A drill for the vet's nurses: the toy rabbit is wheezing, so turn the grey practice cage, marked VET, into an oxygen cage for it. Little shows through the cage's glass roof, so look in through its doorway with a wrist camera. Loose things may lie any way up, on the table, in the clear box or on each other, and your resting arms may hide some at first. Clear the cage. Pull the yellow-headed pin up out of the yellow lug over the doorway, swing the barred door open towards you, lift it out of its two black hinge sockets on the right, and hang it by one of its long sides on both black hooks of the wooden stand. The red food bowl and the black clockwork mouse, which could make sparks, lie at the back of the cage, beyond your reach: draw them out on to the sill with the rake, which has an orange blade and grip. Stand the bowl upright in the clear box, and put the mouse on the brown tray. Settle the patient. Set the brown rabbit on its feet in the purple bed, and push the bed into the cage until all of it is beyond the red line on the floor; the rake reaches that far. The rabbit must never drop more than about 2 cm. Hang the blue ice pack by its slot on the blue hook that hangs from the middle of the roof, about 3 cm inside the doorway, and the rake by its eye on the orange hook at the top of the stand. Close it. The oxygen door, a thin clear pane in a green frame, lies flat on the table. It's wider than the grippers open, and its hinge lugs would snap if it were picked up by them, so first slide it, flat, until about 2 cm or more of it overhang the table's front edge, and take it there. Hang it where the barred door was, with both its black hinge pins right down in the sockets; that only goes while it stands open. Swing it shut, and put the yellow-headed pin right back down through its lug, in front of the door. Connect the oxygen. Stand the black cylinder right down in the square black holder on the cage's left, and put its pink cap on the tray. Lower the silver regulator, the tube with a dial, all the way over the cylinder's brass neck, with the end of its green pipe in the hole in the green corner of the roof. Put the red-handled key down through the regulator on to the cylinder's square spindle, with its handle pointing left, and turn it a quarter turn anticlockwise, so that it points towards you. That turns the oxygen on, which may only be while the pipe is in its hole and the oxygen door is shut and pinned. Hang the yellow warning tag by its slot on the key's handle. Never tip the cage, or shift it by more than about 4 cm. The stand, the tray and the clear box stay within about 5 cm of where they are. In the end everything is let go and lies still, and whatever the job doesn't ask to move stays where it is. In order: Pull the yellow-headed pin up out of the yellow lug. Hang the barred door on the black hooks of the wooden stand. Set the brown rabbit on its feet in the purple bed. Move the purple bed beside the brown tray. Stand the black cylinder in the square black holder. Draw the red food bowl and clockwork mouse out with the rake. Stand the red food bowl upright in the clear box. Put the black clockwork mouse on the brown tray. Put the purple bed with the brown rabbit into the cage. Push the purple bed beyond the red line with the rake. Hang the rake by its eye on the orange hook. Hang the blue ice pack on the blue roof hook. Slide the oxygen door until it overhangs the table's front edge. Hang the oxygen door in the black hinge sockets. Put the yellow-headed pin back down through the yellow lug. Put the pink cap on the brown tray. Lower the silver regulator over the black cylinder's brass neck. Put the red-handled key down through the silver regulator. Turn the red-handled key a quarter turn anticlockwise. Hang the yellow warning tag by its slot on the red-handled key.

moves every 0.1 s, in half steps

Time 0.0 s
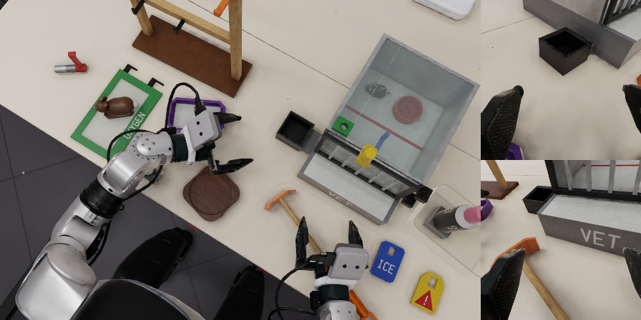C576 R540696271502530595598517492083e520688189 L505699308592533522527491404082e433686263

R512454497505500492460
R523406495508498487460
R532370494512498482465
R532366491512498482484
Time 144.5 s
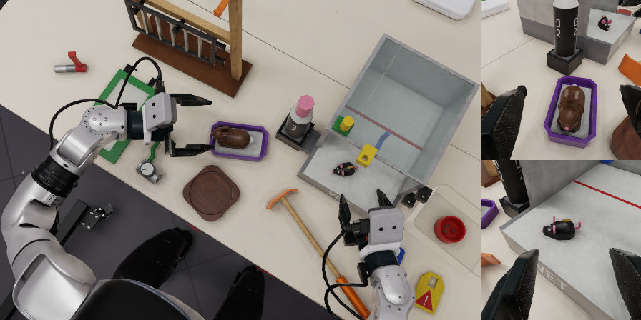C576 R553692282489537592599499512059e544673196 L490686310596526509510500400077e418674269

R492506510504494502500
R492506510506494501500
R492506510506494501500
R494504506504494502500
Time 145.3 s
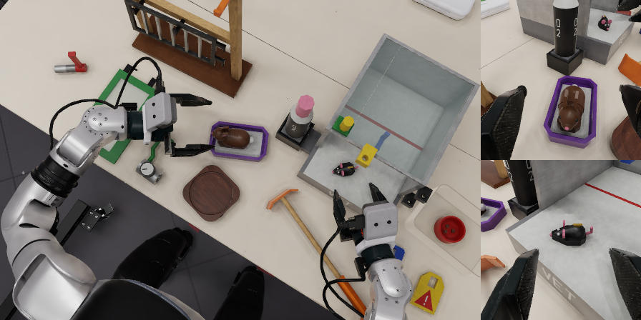C576 R551693284484535592598500518059e544674199 L490686310596526509510500400077e418674269

hold
R498504516
R493512533503504501500
R491518544
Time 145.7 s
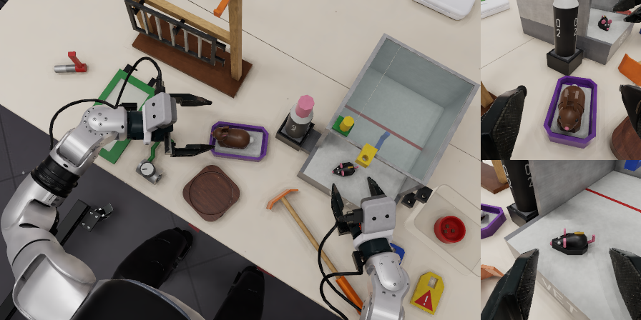C576 R550694288484533593599500517059e543675202 L490686310596526509510500400077e418674269

R491522542
R494520535
R494518528
R497512517
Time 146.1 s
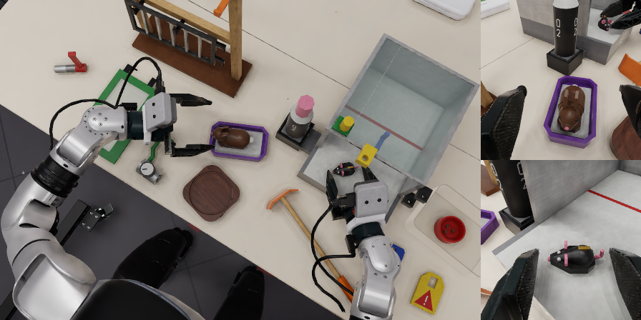C576 R549696294485533593599500516059e542677207 L490686310596526509510500400077e418674269

R497506507
R498502501499500498460
R497498502500500500460
R497500502500500500460
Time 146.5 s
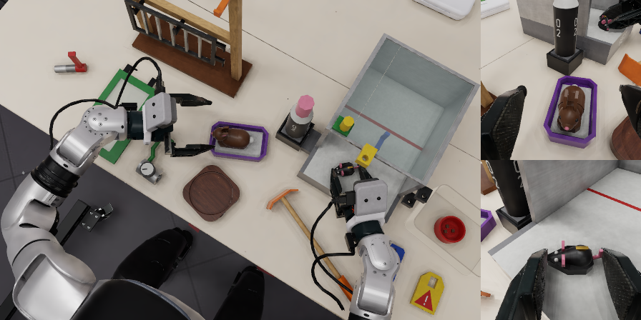C576 R549697294485533593599500515045e542677208 L490686310596526509510500400077e418674269

R497498502500500500460
R497500502499498498460
R497500502500498500460
R496482501
R496464501
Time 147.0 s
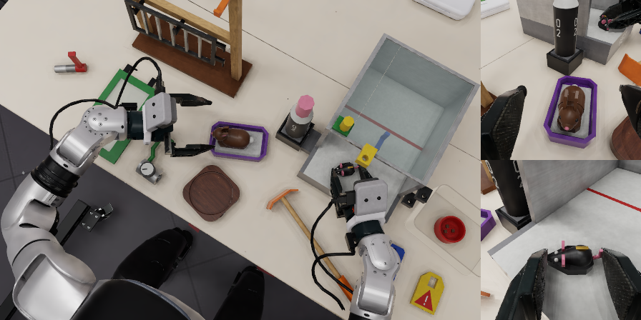C576 R549696294485534593599500516045e543676208 L490686310596526509510500400077e418674269

R496448501
R497442502
R497462502
R497480502
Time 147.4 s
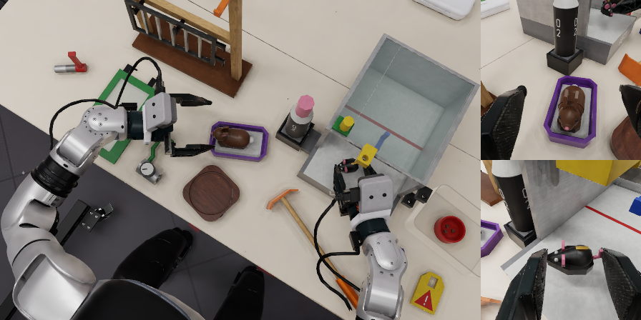C576 R549689294485534593599500516045e544674208 L490686310596526509510500400077e418674269

R498492501
R498492501
R498492501
R498492501
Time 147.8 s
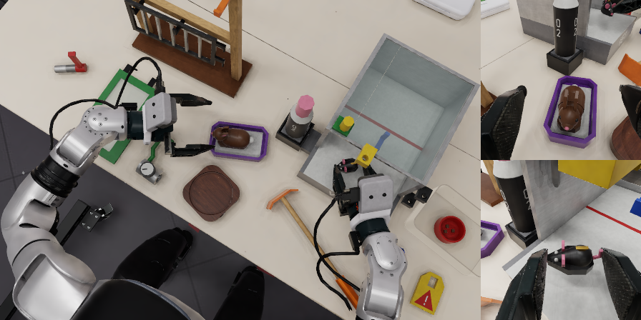C576 R549689294485534593599500516045e544674208 L490686310596526509510500400077e418674269

R499494503
R499494503
R501494502
R501494502
R500496500
R501496502
R501494502
R500496500
R500494500
R498494501
R498494501
R498496501
R498496501
R498496501
R498496501
R498496501
R498496501
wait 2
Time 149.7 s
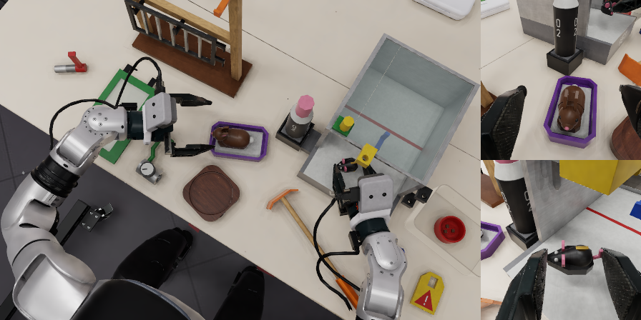C576 R548688295485534593599500516045e544674208 L490686310596526509510500400077e418674269

hold
R472504494499494498490
R443512489499486498490
R424518485500480500490
R418522484498480501490
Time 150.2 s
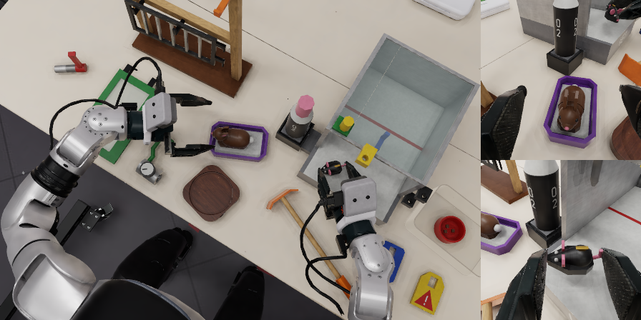C576 R540690293478534592597500523045e543675206 L490686310596526509510500400077e418674269

R414520485500478500490
R415518484500480500490
R415522484499480498490
R415522484499478498490
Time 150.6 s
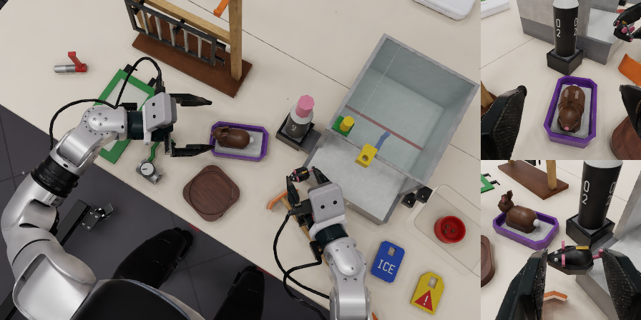C576 R526692291467533589594500535045e541678205 L490686310596526509510500400077e418674269

R417524483499478498490
R416526481499480498490
R413524480500480500490
R414522482500478500490
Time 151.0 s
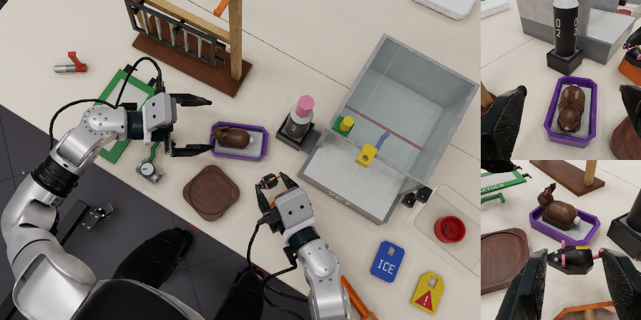C576 R512695288457533584589500546045e539680205 L490686310596526509510500400077e418674269

R414522482500478500490
R413522480497478499490
R418520480498480501490
R441518483497486499490
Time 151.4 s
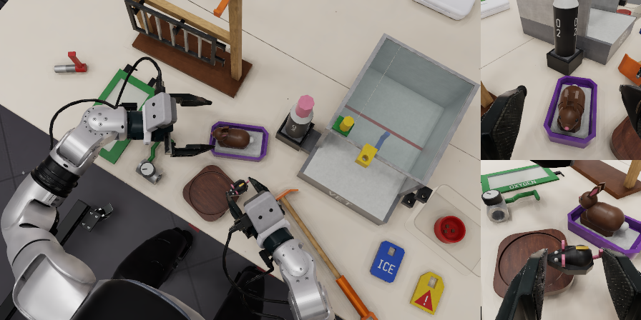C576 R499697286448533579583500555045e537682206 L490686310596526509510500400077e418674269

R454522487499488498490
R459526489499490498490
R460528490500490500490
R467526490498492501490
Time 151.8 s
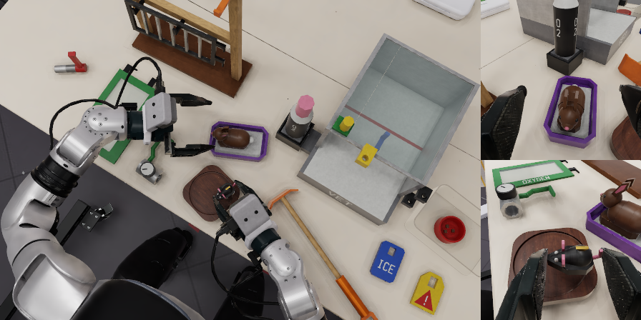C576 R494701285445534576581499559045e535684207 L490686310596526509510500400077e418674269

R472522490498494501490
R477516491
R483516492
R488520493
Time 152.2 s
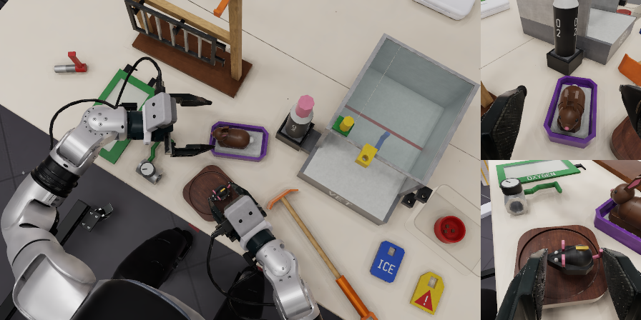C576 R492703284444534575580499560045e534684207 L490686310596526509510500400077e418674269

R490522495
R490524495
R488520493
R488514493
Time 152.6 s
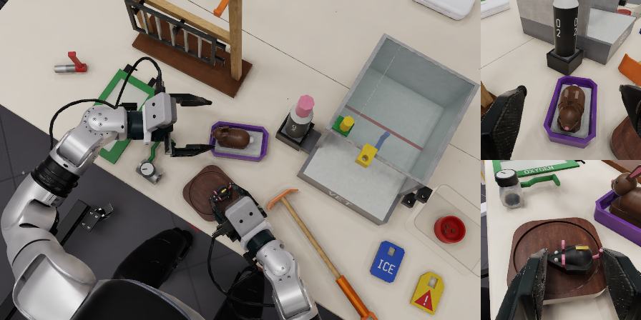C576 R492705284444534576580499560045e533685206 L490686310596526509510500400077e418674269

R488510493
R488508493499496503514
R487506492499496503513
R488506493498496501511
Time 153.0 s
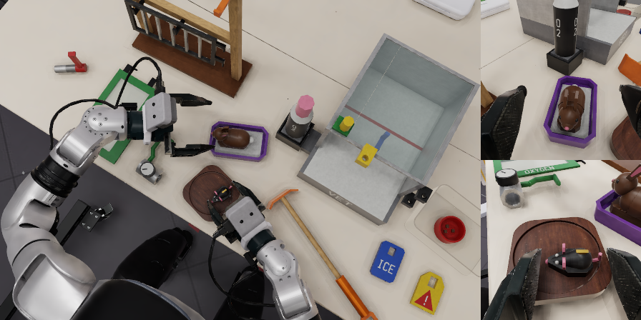C576 R492706284444534575580499560056e533685206 L490686310596526509510500400077e418674269

R488506493
R488506493
R488506493
R488504493
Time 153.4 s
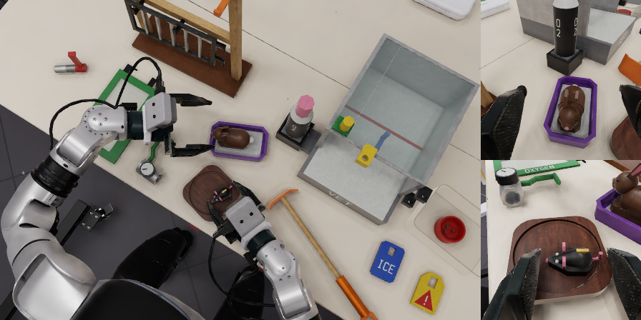C576 R492706284443534575580499560056e533685206 L490686310596526509510500400077e418674269

R488504493
R488504493
R488504493
R488504493
R488504493
R492504495
R496504498
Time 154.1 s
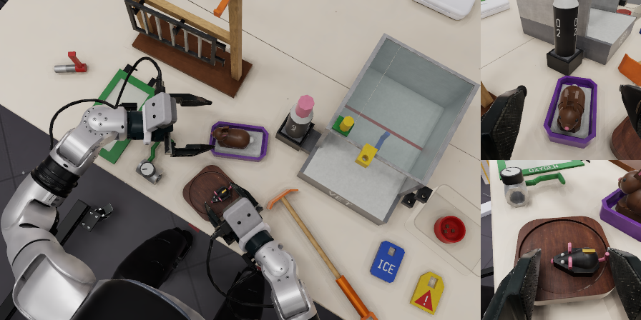C576 R491706284443534574579500561056e533685206 L490686310596526509510500400077e418674269

hold
hold
hold
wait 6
R508494490 L492496503499492498500
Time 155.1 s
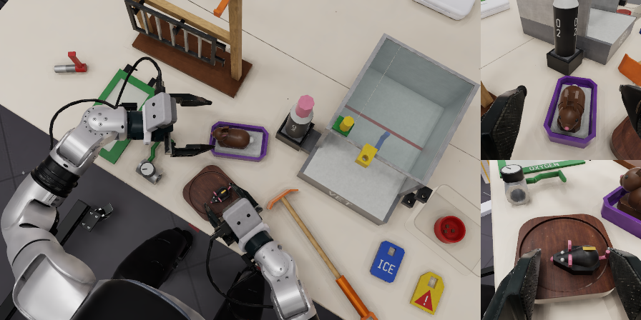C576 R491707283443535574579500561056e533685206 L490687311596526510510500401077e418674268

R516490480 L486492504499484498500
R521484474 L482486505501480497500
R521480477 L482482505501478497500
R521458474502500503460 L477480508502474499500
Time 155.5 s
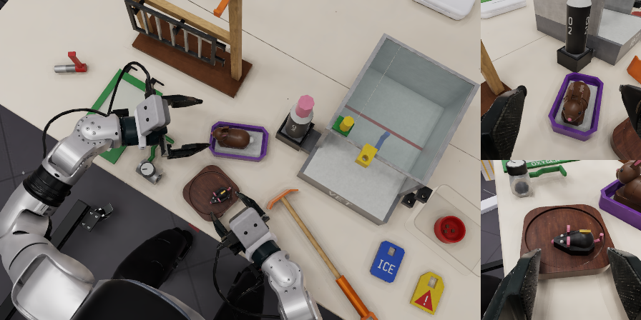C576 R494705279443535574579499561049e536683202 L486686311594526521522500403077e415675265

R522434471504500502460 L472478509503468498500
R520434475501500502472 L476478506503472498500
R512430490498504501492 L488482503502484496500
R508424502497508502500 L497490502501494497500
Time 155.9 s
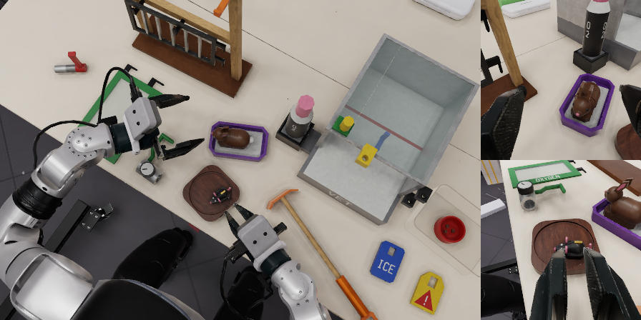C576 R497694276443534575579499561016e539679200 L483683312590525534535501406077e412675261

R506418506496508501500
R515454519489520498500
R524490532483532497500
R530520542479540497500
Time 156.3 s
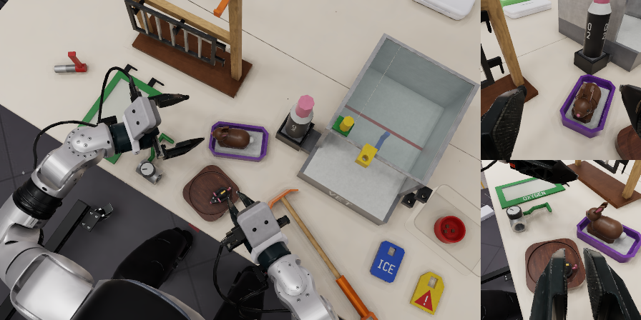C576 R499686280453538580587502550016e540679208 L483683313590525535536501407077e412675261

R536534544478542495500
R538542544477542494500
R538542544478542493500
R537542545478542493500
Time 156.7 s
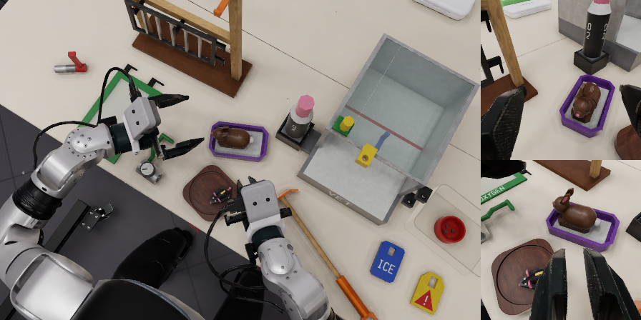C576 R504691288474548584596504527016e534683216 L483683312590525535536500407077e412675261

R537540545478542493500
R535538542480538494500
R532534534482534495500
R529528529485528495500
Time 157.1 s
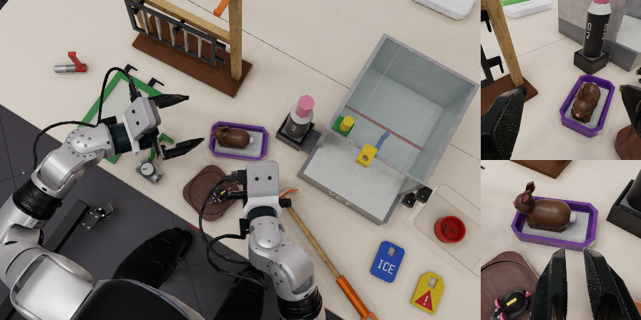C576 R508698295493558582600504505016e527684224 L483683312590525535536500407077e412675261

R519516518491518494500
R518510517494514494500
R514508515494514494500
R513508516495512496500
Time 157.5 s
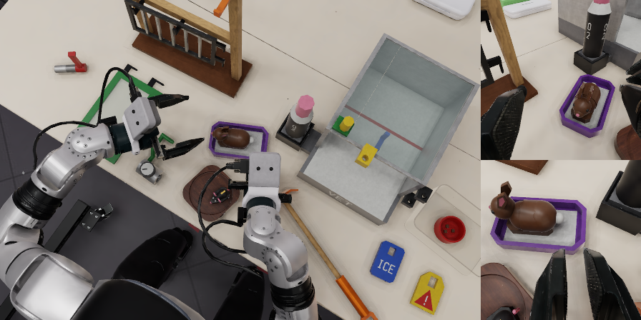C576 R510700298502561579600503496016e524684227 L483683312590525535536500407077e412675261

R513506516495512496500
R514506515495512496500
R511504517496512498500
R512504514496512498500
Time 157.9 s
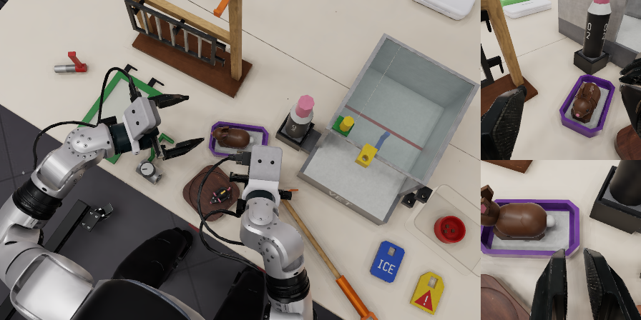C576 R512702300508564576599501489016e522684229 L483683312590525535536500407077e412675261

R508500512499506498500
R504496507
R503494505
R501494504
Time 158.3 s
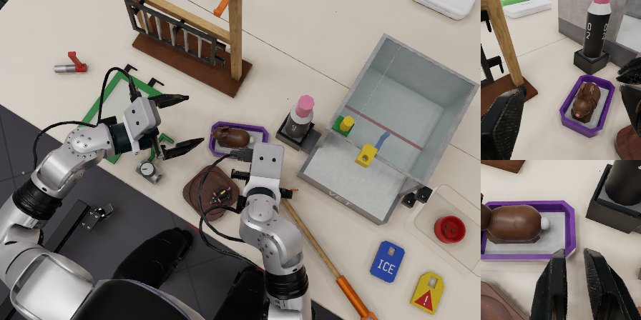C576 R513703301510565575599501486016e521683230 L483683312590525535536500407077e412675261

R501494504
R501494504
R501494504
R501494504
R499494503
R499496503
R499496503
R498496501
R498496501
R499496503
R498496501
R498496501
R498496501
R498496501
R498496501
R498496501
R498496501
hold
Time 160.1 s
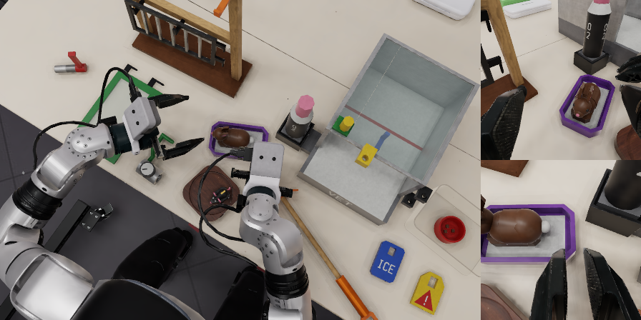C576 R513702301510564576599501487016e521683230 L483683312590525535536500407077e412675261

hold
hold
R503512515499500498500
R505524530
R509534539496502498500
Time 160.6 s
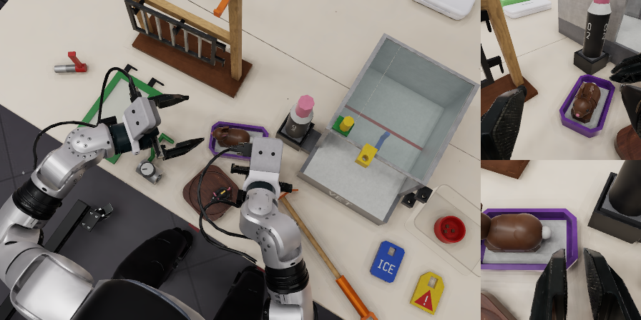C576 R513704304510564576599500487016e522682232 L483683312590525535536500407077e412675261

R511536538
R509532532
R508528526
R504516517
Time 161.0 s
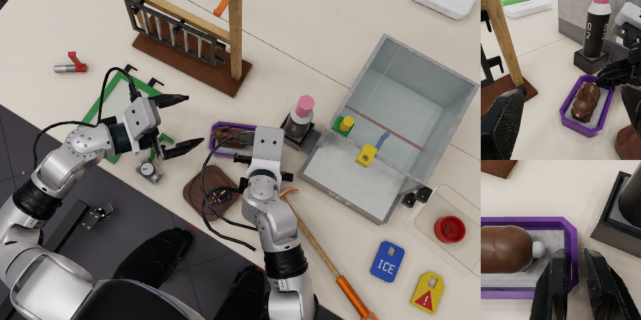C576 R514709309511566575599499487016e522680234 L483683312590525535536500407077e412675261

R503506508
R501500502500500500484
R501498502500500500484
R501500502500500500495
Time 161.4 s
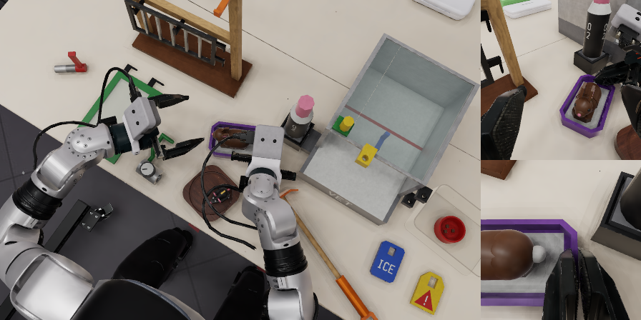C576 R514709310511566575599499487005e522679235 L483683312590525535536500407077e412675261

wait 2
R501484502
R501466502
R501450502
R497442502
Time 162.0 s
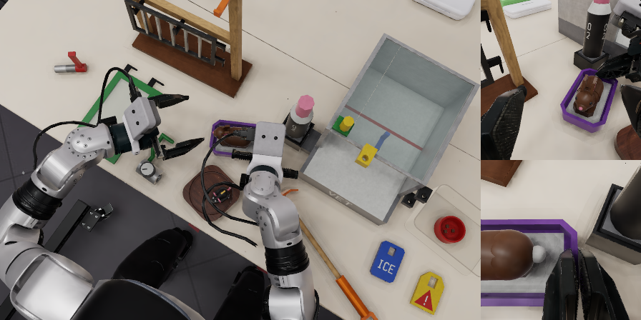C576 R515706310512566574599498487005e522678236 L483683312590525535536500407077e412675261

R497460502
R497478502
R497490502
R498492504
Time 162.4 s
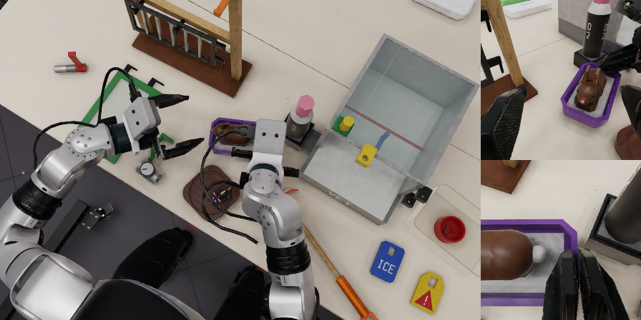C576 R515702309511567574599498487005e522677237 L483683312590525535536500407077e412675261

R498490504
R498492504
R498492504
R498492504
R498492504
R498492504
R498492504
R498492504
R498492504
R498494504
R499496503
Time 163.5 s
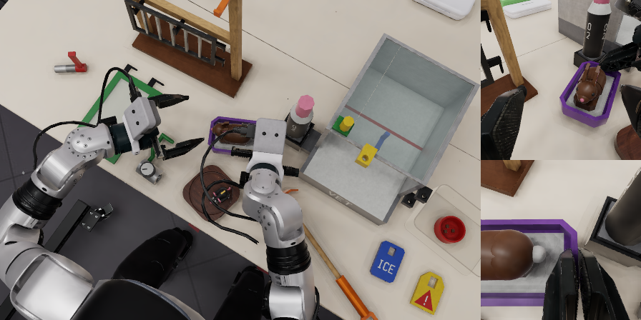C576 R515701310511566574599499487005e523677237 L483683312590525535536500407077e412675261

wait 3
R518474481500486500496
R538450459500472500496
R550436441499464498496
R542436437498464501496
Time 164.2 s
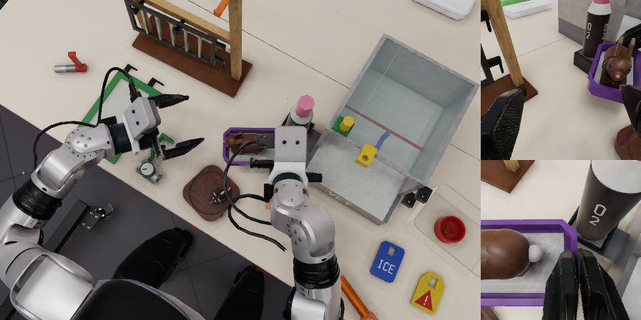C576 R522693303501566575600498500005e532674234 L483683312590525535536500407077e412675261

R543448441497474502496
R546458446498484504496e564462458
R538470459498492504496e553466461
R546476460498502504496
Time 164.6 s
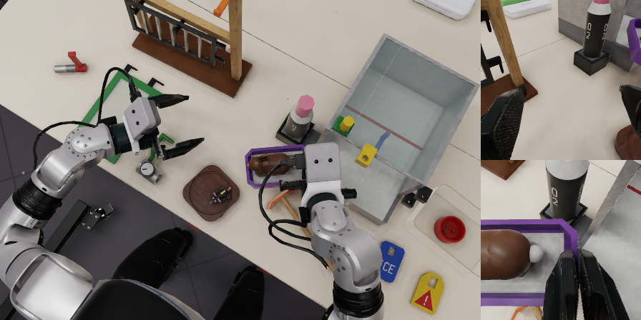C576 R531686294495567574600497509005e543668227 L483683312590525535536500407077e412675261

R544480462499506506496
R552484463499510503496
R561486462498514501496e532474450
R565488460499516503496e533468445
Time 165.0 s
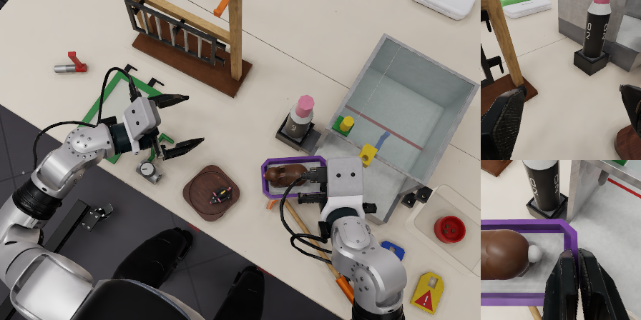C576 R538683289497567574600498505005e547665221 L483683312590525535536500407077e412675261

R561490465499516503496
R553496468499520506496
R565496467501528504496
R567496471499528503496e513482458
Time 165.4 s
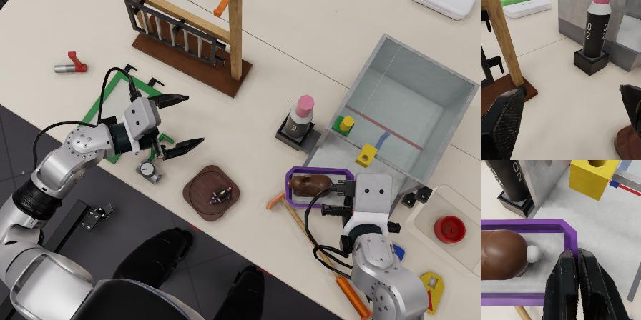C576 R549682282507568573600498492005e550662213 L483683312590525535536500407077e412675261

R567506478501534502496e509490466
R564520485499542503496
R555536493501548504496
R554540498501550504496
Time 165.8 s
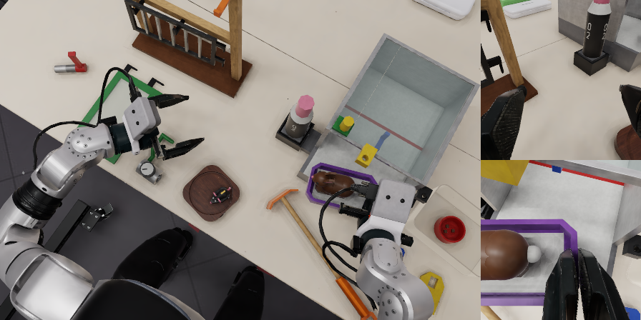C576 R558685281523567570596499471005e550663210 L483683312590525535536500407077e412675261

R548540500501546502496
R543538500498542501496
R540532500499536498496
R533522495499526498496
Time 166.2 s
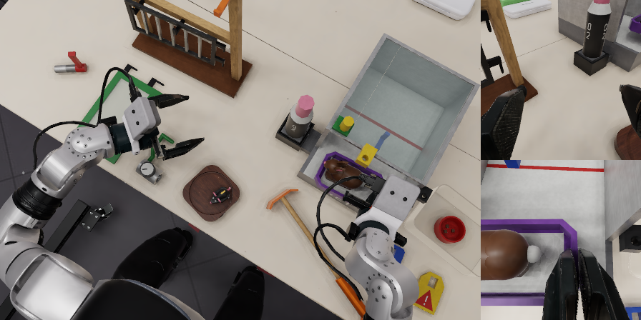C576 R562691282535567565588500452005e548668213 L483683312590525535536500407077e412675261

R528518496499516498496
R525516498499508498496
R523518502497506499496
R521516503499506498496e495508508
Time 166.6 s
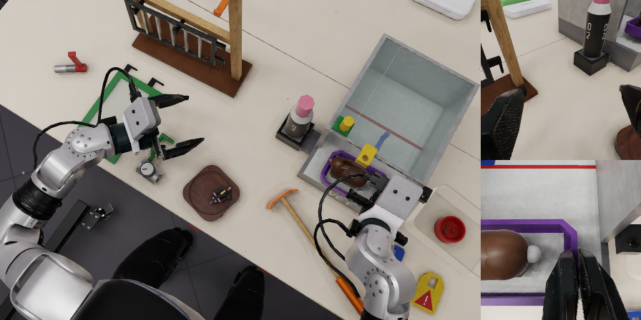C576 R564694283538568563586500449005e547669213 L483683312590525535536500407077e412675261

R519516504
R521512503
R524512496498506497496
R517506496
